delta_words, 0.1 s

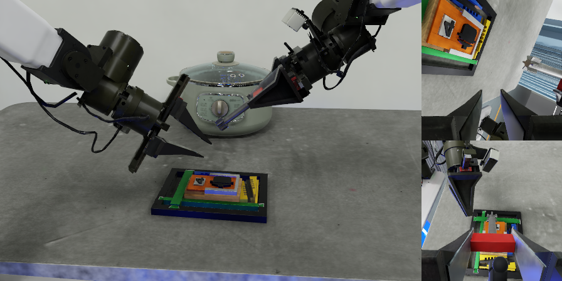R 72 183 645, -83 55 3, 6 4 100, 46. L -15 247 598, 82 56 11, 50 -81 31, 21. Camera 368, 0 37 93, 100 0 0

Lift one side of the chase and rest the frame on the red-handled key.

R left 15 down 11 away 25 tipnear 1 ccw 1 tipright 12 close 10 L left 2 down 8 away 1 tipnear 9 ccw 5 tipleft 1
